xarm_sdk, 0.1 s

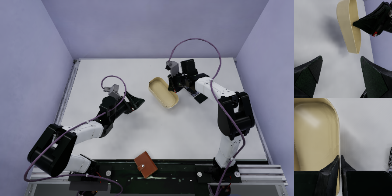R 443 -94 97, 45 58 -68, 70 -70 -13, 2. L 330 80 130, 78 -58 -25, -17 -57 80, 72. Camera -124 9 885, 53 3 -84, 1 -100 -2
right.set_servo_cartesian([443.3, -94.3, 96.6, -168.9, -46.2, 36.8])
right.set_gripper_position(17)
left.set_servo_cartesian([329.7, 80.2, 129.6, 107.2, -32.7, 43.9])
left.set_gripper_position(707)

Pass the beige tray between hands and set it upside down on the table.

right.set_servo_cartesian([453.8, -75.4, 138.4, -170.2, -55.1, 40.8])
right.set_gripper_position(0)
left.set_servo_cartesian([339.2, 61.9, 153.8, 95.0, -31.9, 48.6])
